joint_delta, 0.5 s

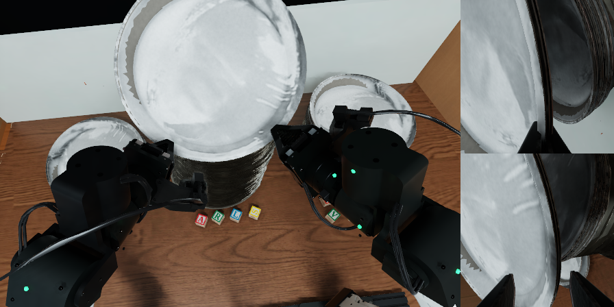R joints 32 77 122 -67 5 74, 281 -88 512, 83 40 -39, -19 -45 -87, 38. L joints -30 78 118 -65 -6 102, 300 103 492, 84 -34 -43, -29 39 -87, 4. Camera 54 11 912, 46 -3 -89, -10 -99 -2

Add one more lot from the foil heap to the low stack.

R487521478523484497501 L500500500500500500496
